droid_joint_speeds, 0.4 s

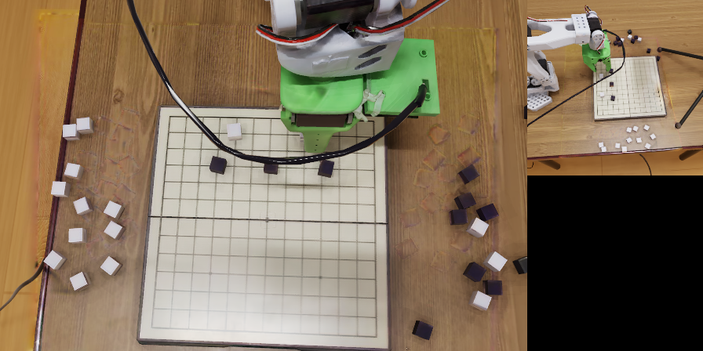R joints -12 -14 25 79 -9, 166 32 57, -3 0 -100, -100 0 3, 25. Camera 297 14 417, -24 -5 -97, -3 100 -4

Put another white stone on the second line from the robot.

[-0.59, -0.17, -0.12, 0.28, -0.61, 0.76]
